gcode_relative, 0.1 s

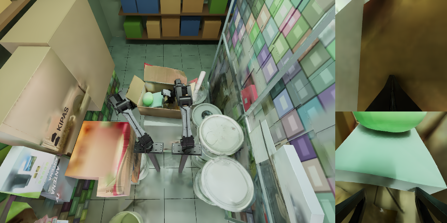R 466 44 922, 4 69 -72, 98 10 15, 73. L 409 272 918, 50 -76 -42, -6 -51 86, 0. Camera -313 -41 2060, 49 4 -87, 5 -100 -2

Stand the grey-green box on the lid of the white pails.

T1 G91 G1 X-0.1 Y-0.4 Z-2.6 A-0.4 B-2.8 C-0.1 S72.9
